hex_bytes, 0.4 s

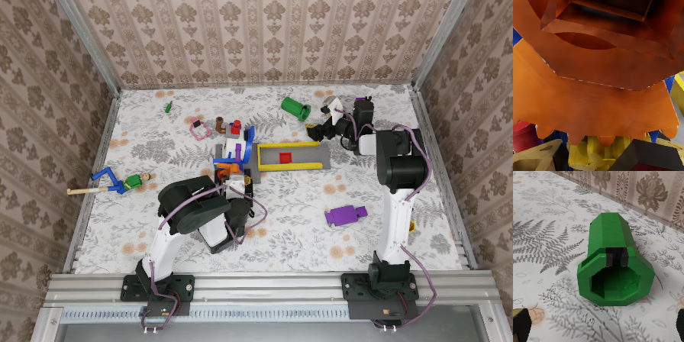R 177 892 703, -71 32 63, 66 0 75, 87. L -92 911 481, -2 17 99, 100 1 2, 48. Camera 948, -3 87 49, 100 3 0

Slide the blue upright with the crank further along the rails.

8008008008008008000E28197BA8D988C82F7FB59D
